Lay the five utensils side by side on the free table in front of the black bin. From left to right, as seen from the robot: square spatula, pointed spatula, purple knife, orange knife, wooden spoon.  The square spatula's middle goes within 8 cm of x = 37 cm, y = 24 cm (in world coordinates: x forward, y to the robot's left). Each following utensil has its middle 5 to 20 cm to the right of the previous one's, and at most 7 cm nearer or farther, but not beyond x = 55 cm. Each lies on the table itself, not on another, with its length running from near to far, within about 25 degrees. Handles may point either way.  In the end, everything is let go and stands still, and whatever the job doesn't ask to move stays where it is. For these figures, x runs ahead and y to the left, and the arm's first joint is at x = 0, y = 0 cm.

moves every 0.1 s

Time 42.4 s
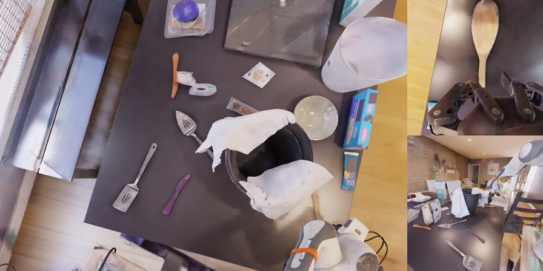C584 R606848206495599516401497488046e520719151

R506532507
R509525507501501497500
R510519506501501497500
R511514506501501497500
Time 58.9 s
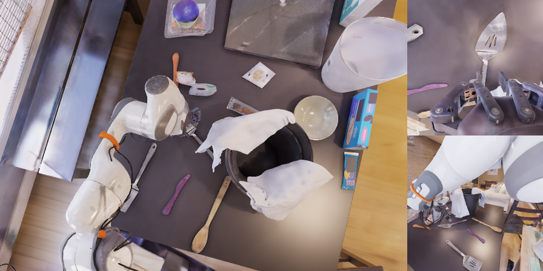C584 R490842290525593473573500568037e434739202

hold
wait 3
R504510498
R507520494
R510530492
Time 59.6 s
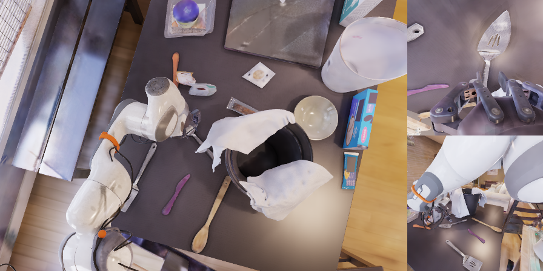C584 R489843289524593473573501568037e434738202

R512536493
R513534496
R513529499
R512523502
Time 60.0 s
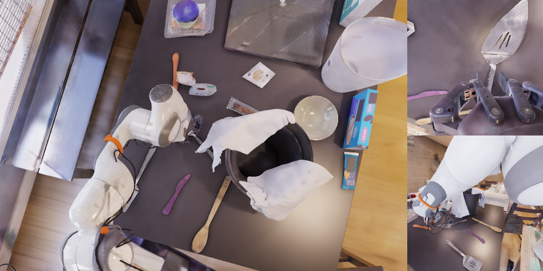C584 R491852285524593472574501568037e433740202

R510518503
R508514505
R507512506
R507510506
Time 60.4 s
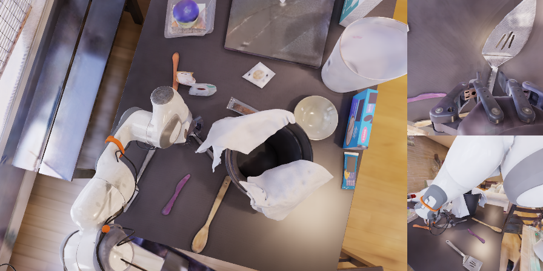C584 R492854284525593472574501568037e434741202

R507510506
R508509506
R507508507
R507508507
R507508507
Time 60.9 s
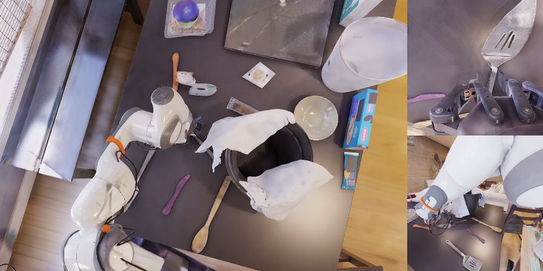C584 R493855284525593472574500568037e434741203

R506508506
R504506506
R501503505
R499501505
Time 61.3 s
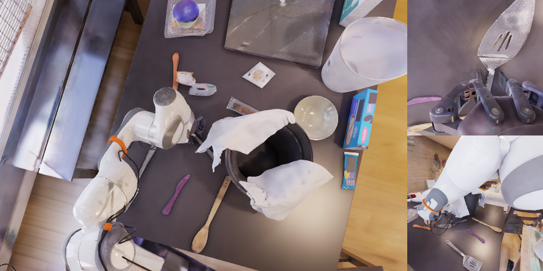C584 R494857285525593473573500568037e434743203

R499499503
R499498502
hold
R501499498
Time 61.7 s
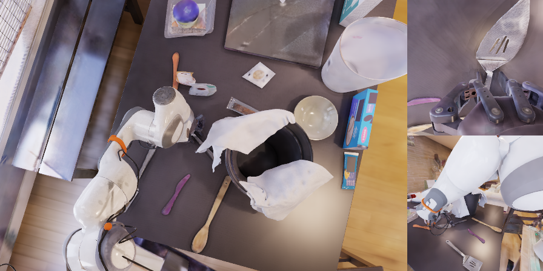C584 R494857286525593474573500569037e434743203

R501499498
R501499497
R500499498
R500499498
R499499498
R499499498
R499499498
R500499498500500500463
R500499498500500500463
R499499498500500500465
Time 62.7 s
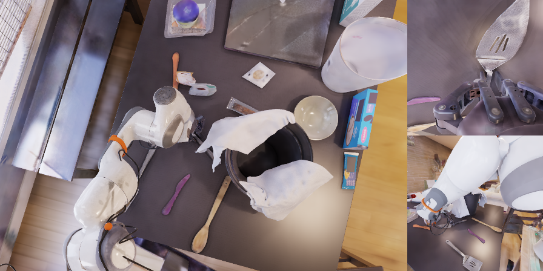C584 R494857286525593474573500568019e434743203

R499500498500500500476
R499500498500500500486
R499500499500500500489
R499500499500500500489
R499500499500500500489
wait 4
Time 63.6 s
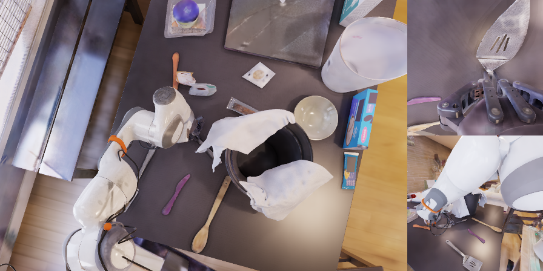C584 R494857286525593474573500569011e434743203

R499496501
R498493502
R492491508
R487489514
R481489521
R480491525
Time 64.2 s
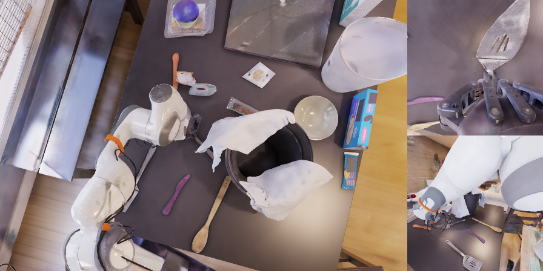C584 R490855288524593474572501570011e434743203

R481494525
R487499521
R492502519
R495504517
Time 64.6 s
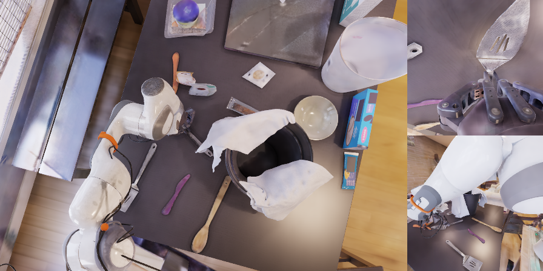C584 R484853293524594474571501570011e434745204

R497503516500503499490
R497503516
R497502516
R496501516
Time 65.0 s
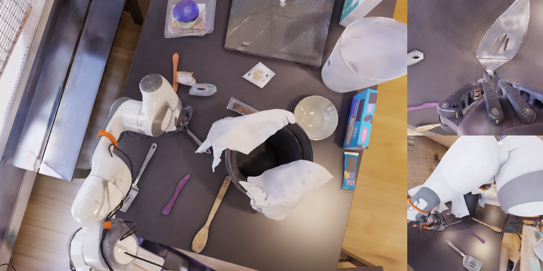C584 R483853295523594474572502570011e435747205

R496501515
R498501512
R500502510500502498490
R502502508500502498490
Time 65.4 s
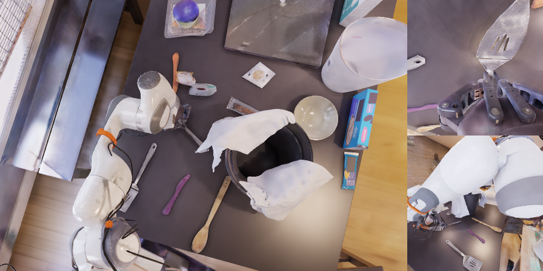C584 R481854297523594474572502570011e436749205

R503501507500502498490
R503501506500503498490
R503501506500503498490
R503500505
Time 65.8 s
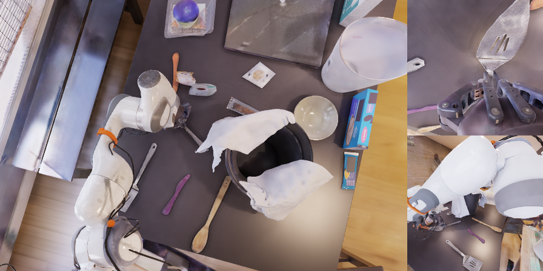C584 R481854298523594473573501569011e437750206

R503500504
R502500502
hold
hold
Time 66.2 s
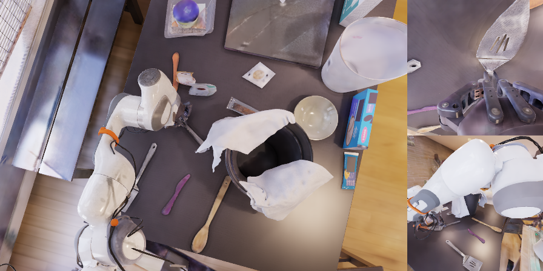C584 R482854299524593473573500568011e439751206

hold
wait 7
R490497491500493500490
R481495484500486500490
R473492478501478500490
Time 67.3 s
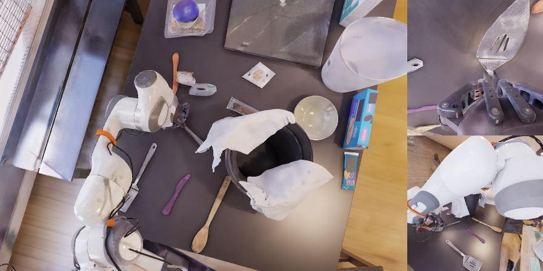C584 R480855298527593474569500573011e435749205

R468489473501474501490
R469486469501471502490
R473485467500471502490
R477485466500470503490
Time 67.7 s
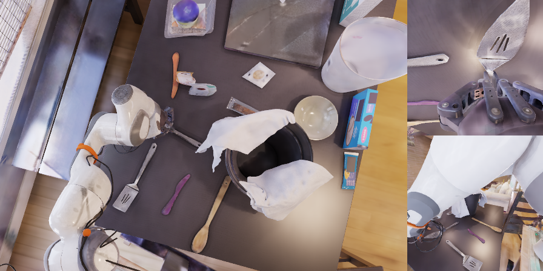C584 R469853292534592483546500589011e423739198

R479485467500469503490
R479485468500467503490
R477485468501466503490
R474485467501463503490
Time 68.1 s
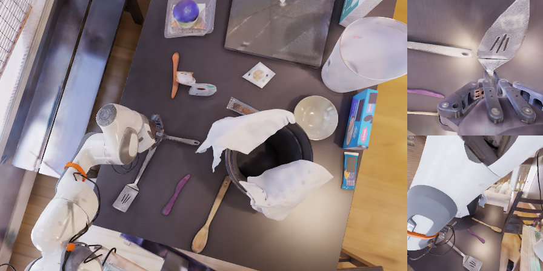C584 R463851286538592493516500599011e417728190

R472486466500461503490
R472486463500460504490
R474485462500459504490
R479484459500459504490
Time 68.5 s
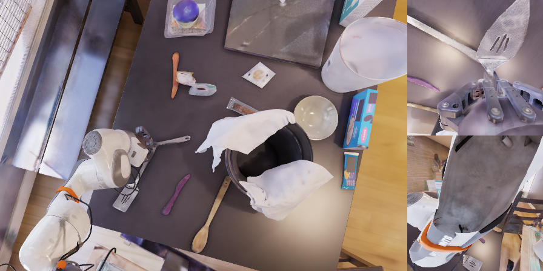C584 R454849278538592508477502597011e415718180

R482484456500459504490
R489485453500459505490
R495485451500459505490
R505487450500459505490
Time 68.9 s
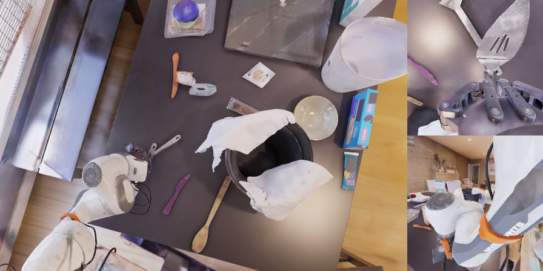C584 R451848266532592521440503580011e419707173

R512488449500459504490
R518493450500460504490
R522497451501461505490
R519504462501470505490
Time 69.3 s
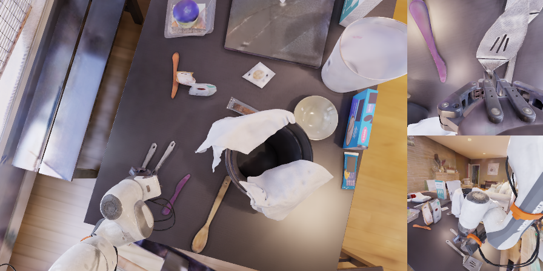C584 R456849251521594529414504550011e430700172

R516508472502479504490
R509509486503488503490
R503510496503493501490
R502509502503496500490
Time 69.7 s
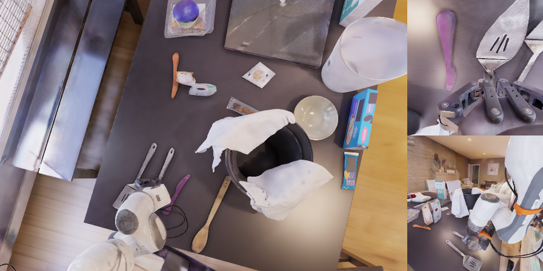C584 R458853244514594530408501539011e437700175

R503509505503497500490
R506508506503498500490
R508506508503499500490
R509502509503499500527
